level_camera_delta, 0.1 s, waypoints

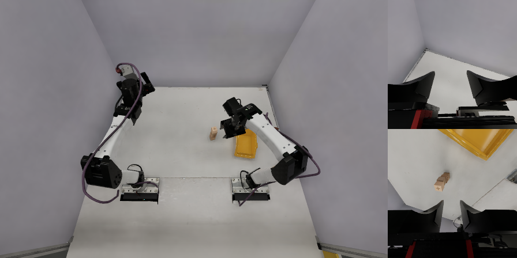R 163 773 413, -1 97 22, 29 21 -93, 47. L -274 626 610, -18 19 96, 94 -24 23, 92. Camera 967, 0 87 49, 100 0 0

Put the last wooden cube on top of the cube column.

done
